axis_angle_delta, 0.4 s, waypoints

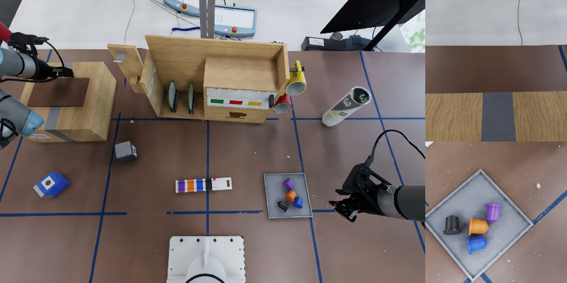R 237 -422 153, 11 13 -98, 75 -66 0, 43. L 734 570 142, 50 1 -87, 1 -100 0, 70. Camera 196 -10 811, 34 -2 -94, -2 -100 2

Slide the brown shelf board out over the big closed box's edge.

right position: 0.0 0.0 0.0; rotation: -0.69 -0.26 0.68 0.4; gripper: 4.3
left position: -7.2 0.0 0.0; rotation: 0.25 0.92 0.29 0.1; gripper: 7.0
